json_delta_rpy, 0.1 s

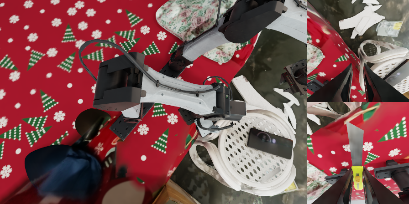R 167 0 474, -17 7 -98, -28 -96 -2, 24. L 381 279 535, 8 6 -100, 86 -52 3, 27. Camera 142 -181 1110, -15 18 -97, 77 64 0

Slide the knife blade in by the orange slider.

{"right": {"position": {"x": 9.8, "y": -3.1, "z": 8.9}, "rotation": {"roll": -0.1, "pitch": 0.1, "yaw": -6.1}, "grip": 0.00}, "left": {"position": {"x": 0.0, "y": -15.9, "z": 1.1}, "rotation": {"roll": -1.4, "pitch": 0.1, "yaw": 1.8}, "grip": 0.27}}
